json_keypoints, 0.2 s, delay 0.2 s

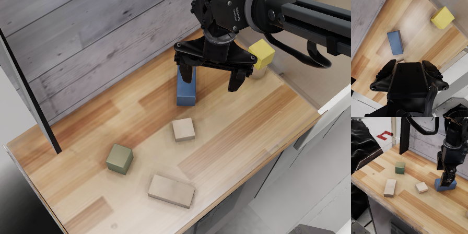R 287 -82 95, 2 0 -100, -80 -60 -2, 49. Camera 94 157 568, 34 -31 -89, -67 -75 1
{"arm": {"points": [283.9, -82.0, 214.8, 314.4, -61.6, 95.4, 259.0, -103.0, 94.2]}}

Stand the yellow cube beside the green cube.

{"arm": {"points": [285.4, -184.8, 212.0, 321.5, -186.5, 92.2, 251.0, -183.6, 91.7]}}
